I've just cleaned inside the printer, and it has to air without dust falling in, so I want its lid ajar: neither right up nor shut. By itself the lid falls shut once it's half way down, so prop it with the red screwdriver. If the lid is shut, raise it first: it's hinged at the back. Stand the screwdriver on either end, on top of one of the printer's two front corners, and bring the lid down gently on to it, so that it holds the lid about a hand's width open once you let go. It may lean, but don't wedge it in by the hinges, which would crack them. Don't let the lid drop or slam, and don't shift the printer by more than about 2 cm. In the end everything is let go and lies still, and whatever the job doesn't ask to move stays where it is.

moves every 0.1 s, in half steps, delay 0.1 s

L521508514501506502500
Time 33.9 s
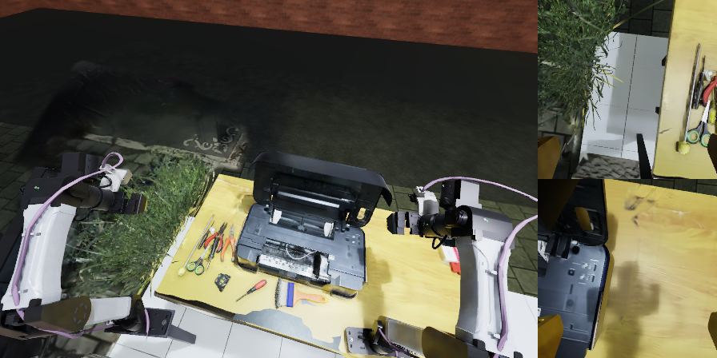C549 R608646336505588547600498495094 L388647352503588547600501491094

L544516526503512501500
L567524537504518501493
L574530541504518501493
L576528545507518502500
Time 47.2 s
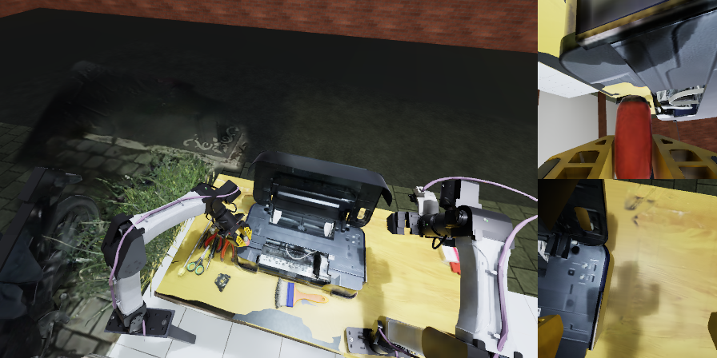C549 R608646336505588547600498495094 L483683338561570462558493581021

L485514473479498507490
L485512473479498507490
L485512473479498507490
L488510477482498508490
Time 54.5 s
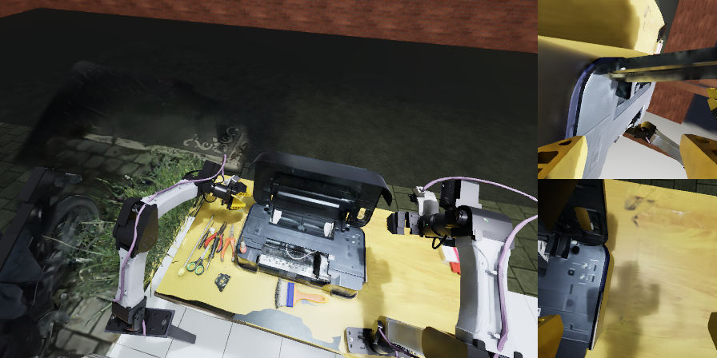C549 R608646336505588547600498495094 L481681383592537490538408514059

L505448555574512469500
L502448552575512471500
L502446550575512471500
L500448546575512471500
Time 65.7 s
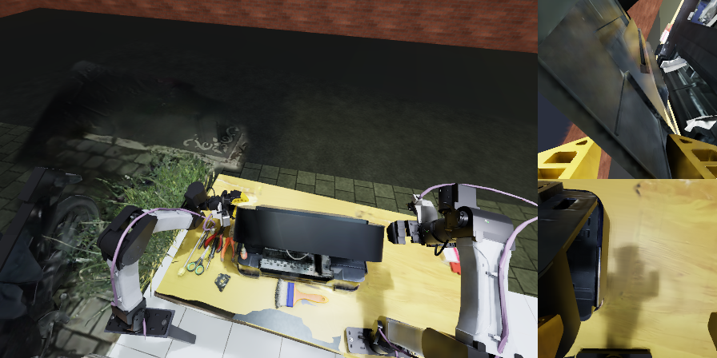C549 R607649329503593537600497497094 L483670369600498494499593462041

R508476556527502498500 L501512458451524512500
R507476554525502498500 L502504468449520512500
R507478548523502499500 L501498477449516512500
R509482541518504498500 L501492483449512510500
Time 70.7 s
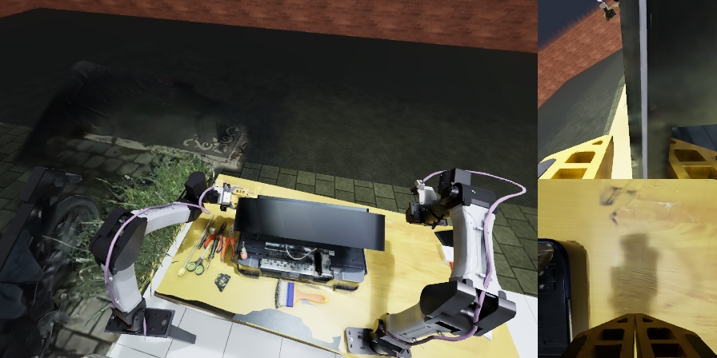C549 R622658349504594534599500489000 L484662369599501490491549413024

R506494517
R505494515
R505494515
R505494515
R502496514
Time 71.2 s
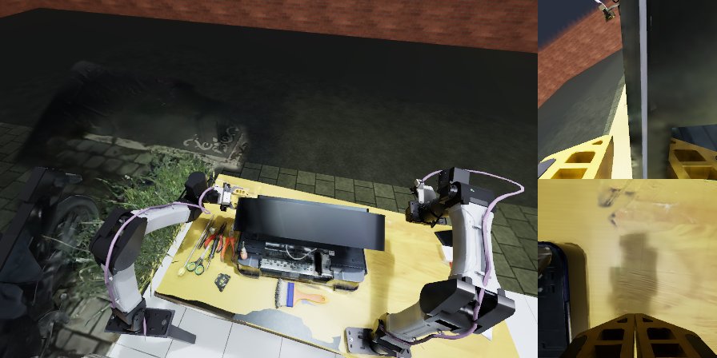C549 R623658350504594534599500488000 L484662369599501490491549413024

R501498510
R501500504
hold
hold
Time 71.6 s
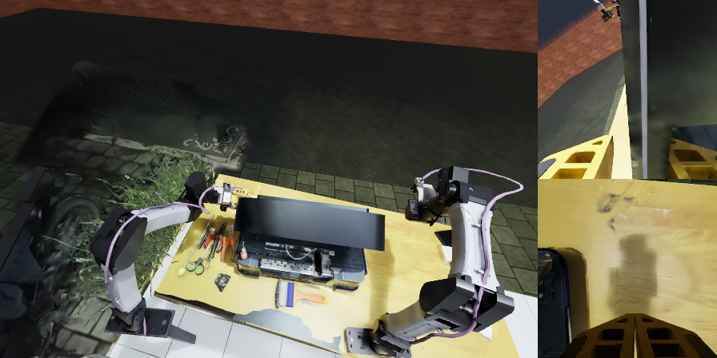C549 R623658352505593535599499487000 L484662369599501490491549413024

hold
L498506488510500499500
L496512476520500498500
L494518462535500497500
L494520456547500495500
L495522458554500493500
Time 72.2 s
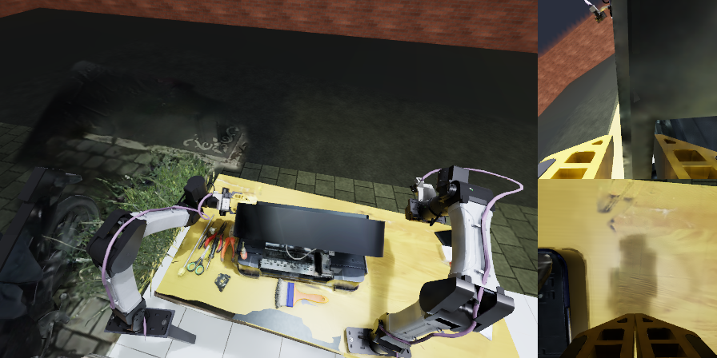C549 R623658352505593535599499487000 L483665364599502489490555417024

L496524463558498492500
L496524470558496490500
L494520477556496490500
L498502492543494490500
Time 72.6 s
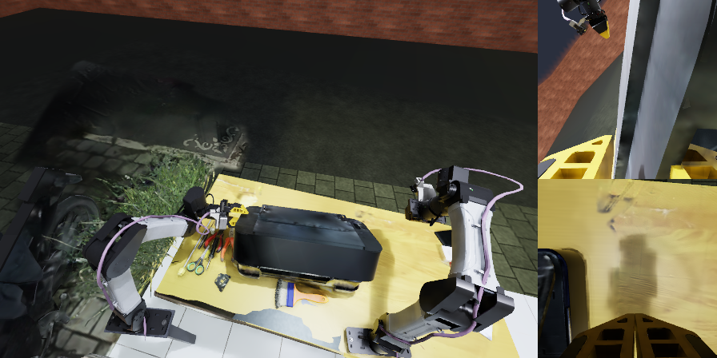C549 R623658352505593535599499487000 L483672356599503486488573432024

L497492499541494491500
L498490501539494489500
L499490503531494492500
L498496501529494493500
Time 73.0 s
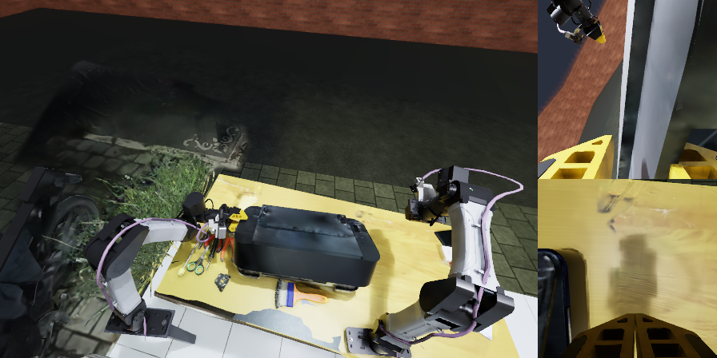C549 R623658352505593535599499487000 L482674353599502486490583445024

L500502500525494494500
L500504500520494496500
L501504502518494496506
L501506504518494498506
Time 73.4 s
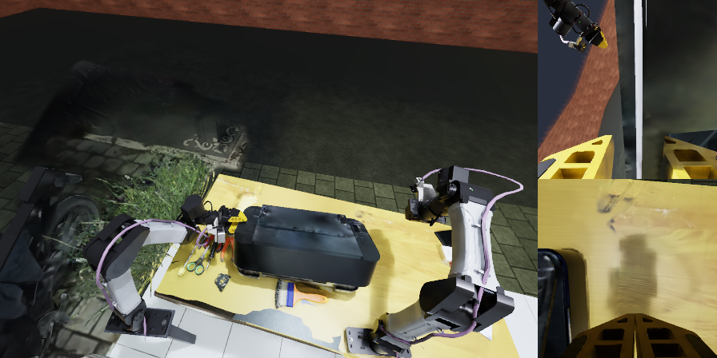C549 R623658352505593535599499487000 L482674352599501487493589455025

L501508502515494499509
L501510502510496499506
L500510500508496499508
L499508503506496498505
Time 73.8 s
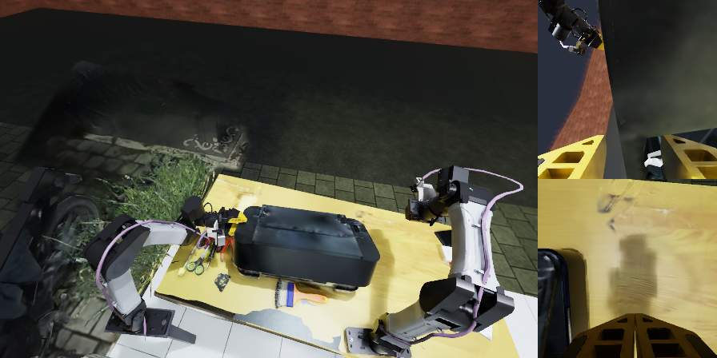C549 R623658352505593535599499487000 L482675351599501487494592462035

L501508502
L502506506
L502506508
L501508508
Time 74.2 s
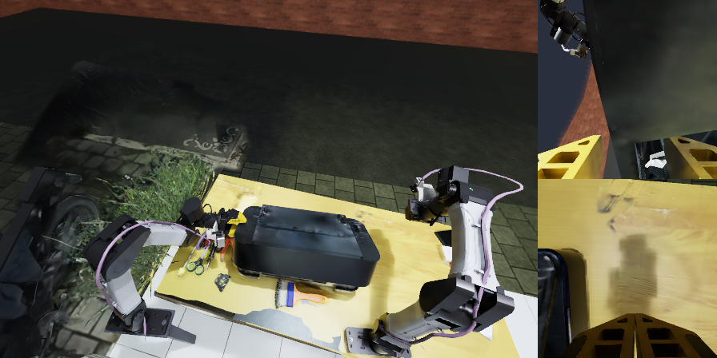C549 R623658352505593535599499487000 L482675350599501487495593464039

L501508508499494503500
L501510508
L502508508
L501508504
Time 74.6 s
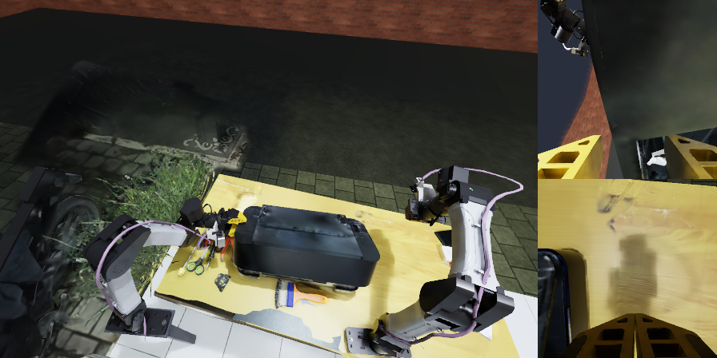C549 R623658352505593535599499487000 L482675351599501489495594465039

L501508502
L500506500
L500504500
hold
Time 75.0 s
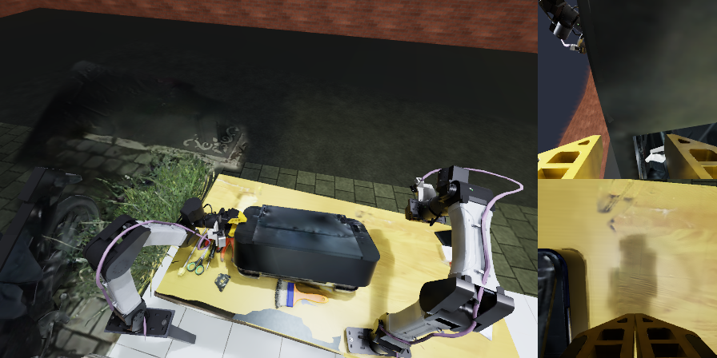C549 R623658352505593535599499487000 L482676352599501490495593464039

hold
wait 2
R493506511499500504500 L486498502
R488512521497498509500 L471498507
R482522535496496514500 L445496505500496500507
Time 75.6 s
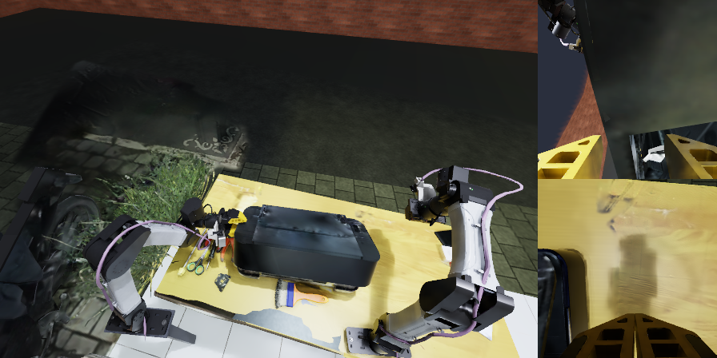C549 R623658352505593535599500487000 L482676352599502490494593463039

R470532543494496519500 L425494501500494500506
R460536547492496521500 L427488488503482503500
R457536548493496523500 L442484477508472506500
R458534545493496523500 L457482472509462510500
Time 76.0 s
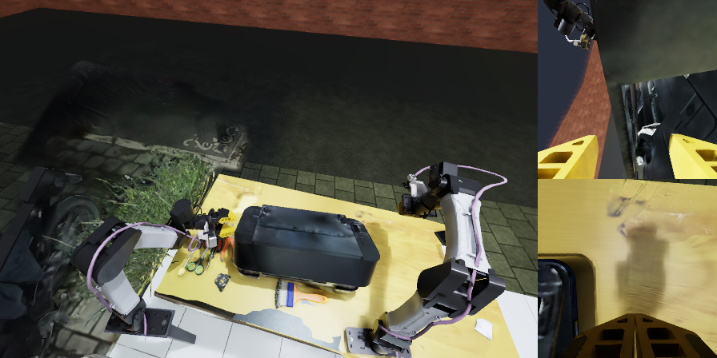C549 R621663360498595532599506489000 L471677352600504497496592461045

R457534541493498523500 L466486480512452511500
R454536540491498524500 L471496476509448514495
R451538537491498524500 L470504468506446517495
R452540534490498522500 L475510456502448520493
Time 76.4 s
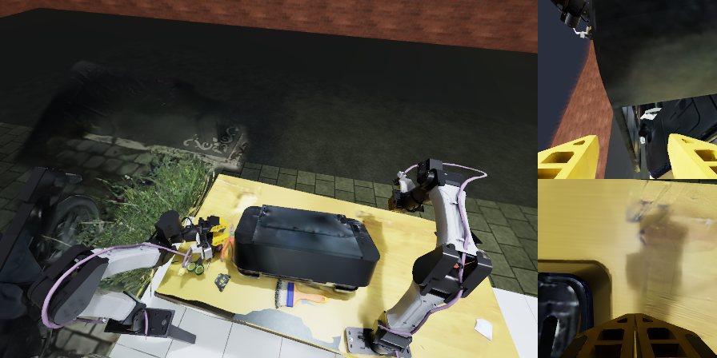C549 R616669367488595528598515491000 L466674344598508517498594466043

R453540530490498522500 L476512447501450521495
R461526523493498517500 L481518466497460518500
R463526523493500517500 L481530468496462520494
R461528523493500517500 L484536465495462523495
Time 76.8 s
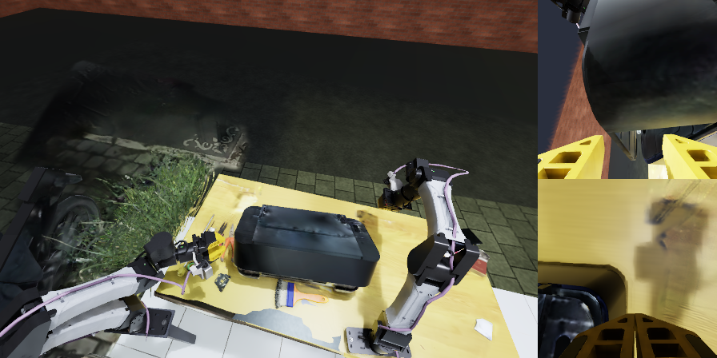C549 R611675372480595524597522491000 L465673332593514534497595469036

R464526518494500515500 L487532466495468518500
R461534517492498515500 L488524462497466518493
R460536519492500515500 L488530464496460520493
R466530517494500513500 L490526470495466516500
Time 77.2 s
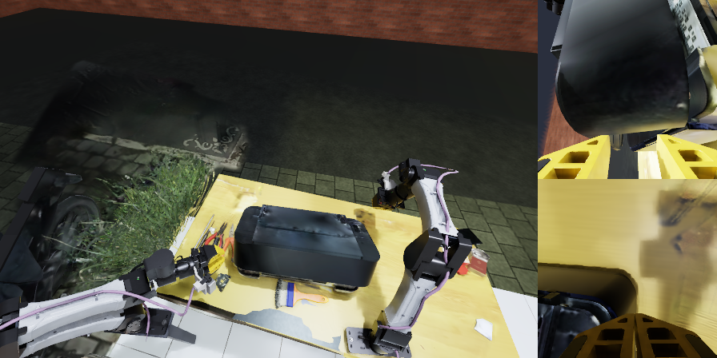C549 R607679375475595521596527491000 L465677322588523542490594468027

R464534518493500511500 L492532475501464516490
R464532518495500510500 L494538487506458517491
R467526515497500509500 L499530484506466513495
R464532514495500510500 L505536488509468510492
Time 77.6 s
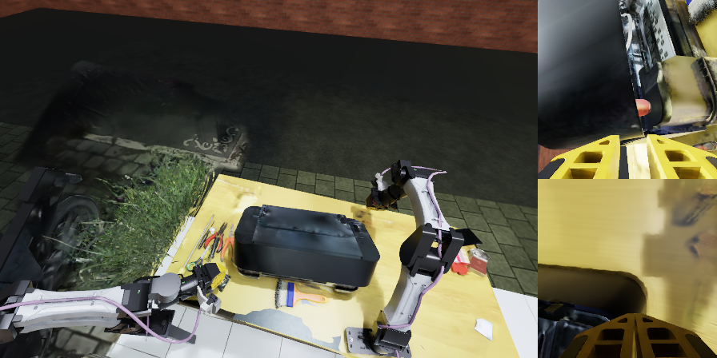C549 R603684378472594518595530490000 L467684311581533549480593469017

R464538512492500509500 L505536496513468506493
R466538507492500509500 L510522497512472498500
R465546503492500507500 L522524495510472492500
R465548501492500507500 L530524501509468489500
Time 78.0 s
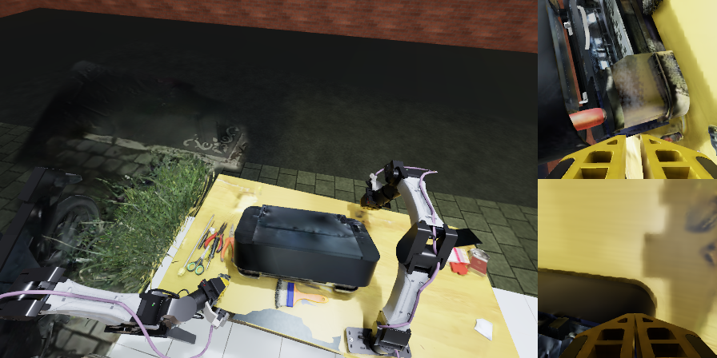C549 R600688380470594517594532490000 L468696307570541558468591473008

R468542500492502507500 L532514500506472485500
R466544500491502505500 L545502515501470479500
R468548498491502505500 L559486527498466467500
R470546497491500505500 L559486525498470469500
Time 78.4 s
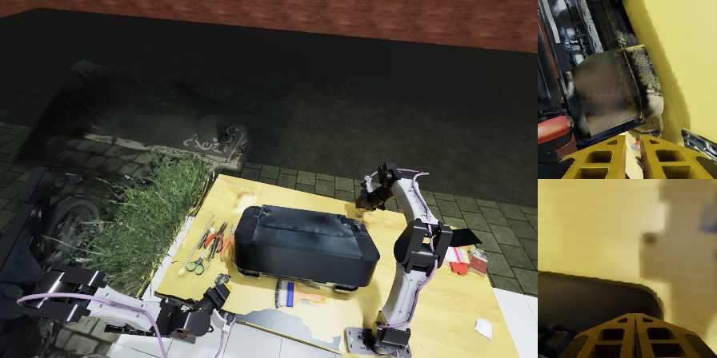C549 R596692381469594516594532489000 L470706307561543567464590475008

R473544494491500505500 L550488530497474472491
R475538495491500505500 L542484533497476472491
R477536493493500504500 L541482535495478472500
R477532493493500504500 L538486532496480476500
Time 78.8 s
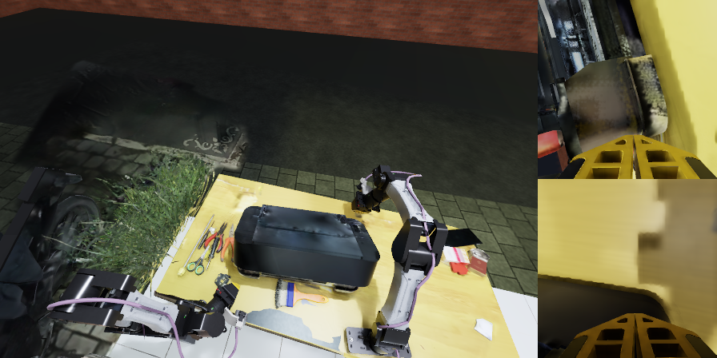C549 R594697382469594514594533489000 L476709309556540573471591472000

R480530490493500504500 L529482524497484478500
R482526491493500504500 L526482523498486480500
R482524491492500502500 L524482522498488482500
R482526491492500502500 L525484524498486482500
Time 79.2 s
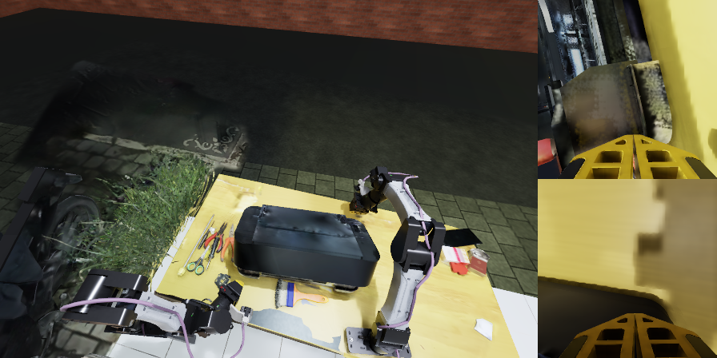C549 R592699382469594514594533489000 L479710312553539575475592470000

R480528490490500503500 L525486525498486482500
R481530487490500503500 L525486525498486482500
R485528486490500503500 L521484520498488482500
R487524487492500502500 L518482515499490484500
